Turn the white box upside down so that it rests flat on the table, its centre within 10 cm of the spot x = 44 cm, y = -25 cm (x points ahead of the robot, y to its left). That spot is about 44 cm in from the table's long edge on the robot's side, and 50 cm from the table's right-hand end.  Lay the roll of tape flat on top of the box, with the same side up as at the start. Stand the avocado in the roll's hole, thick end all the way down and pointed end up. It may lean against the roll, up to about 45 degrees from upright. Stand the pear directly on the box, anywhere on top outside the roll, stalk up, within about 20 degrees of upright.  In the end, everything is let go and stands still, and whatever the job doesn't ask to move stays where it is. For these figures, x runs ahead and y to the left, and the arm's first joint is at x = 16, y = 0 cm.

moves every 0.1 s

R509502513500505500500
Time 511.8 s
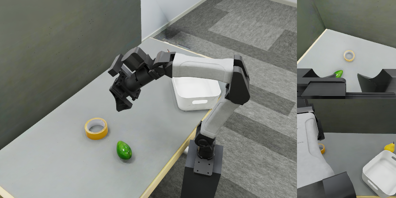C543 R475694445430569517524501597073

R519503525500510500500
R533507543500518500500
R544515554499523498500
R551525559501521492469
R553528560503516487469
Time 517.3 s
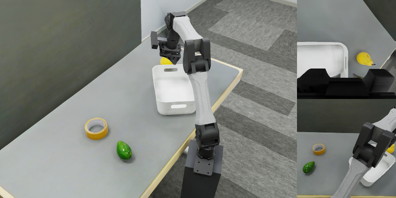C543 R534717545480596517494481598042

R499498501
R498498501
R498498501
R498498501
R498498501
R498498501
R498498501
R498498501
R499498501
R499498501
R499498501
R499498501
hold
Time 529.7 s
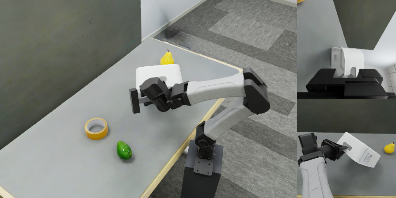C543 R512699476473536589488407533017

R505545459491505509507
R500550467490505511500
R496557472488504512507
R494559481487504512500
R492559487487502511500
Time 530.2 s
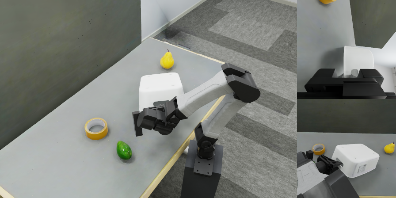C543 R515721465478542588490409540019

R489550491487501510500
R488544492488499507500
R487534493489498506507
R487527494490497505500
R487520494491497504500
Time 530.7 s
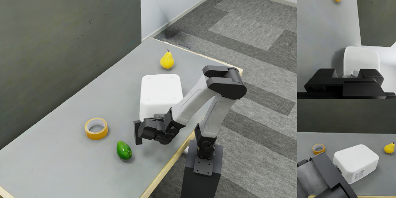C543 R516735464477546586494411546019

R486517495492498504500
R486516495493498504500
R486516495493498504500
R487512495493498504519
R487507495494499505519
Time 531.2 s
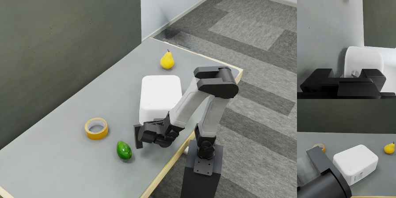C543 R516741463477549584492413549033

R486503496495499506511
R485501497495499506500
R485500497496499506500
R485499497496499506500
R487498498497500506500
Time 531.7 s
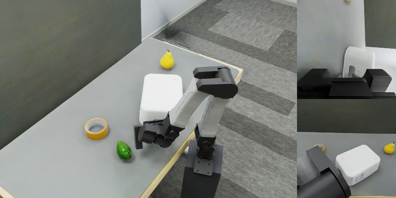C543 R515742463476551583492414551037

R488498498497500505500
R489496499498500504500
R492496500499500503500
R495497500
R498498500
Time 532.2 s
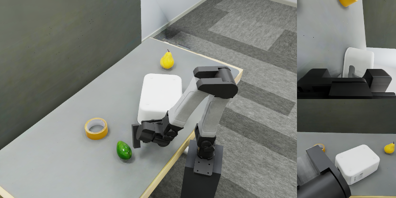C543 R513742462474552581495415553037

R499498500
hold
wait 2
R501499495
R501499490
R502499483
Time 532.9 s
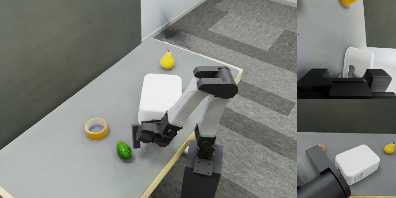C543 R513741461475553581494416553037

R501499477
R501500474501501504500
R501503473500502505500
R499501471495503505500
R496498468491504505500
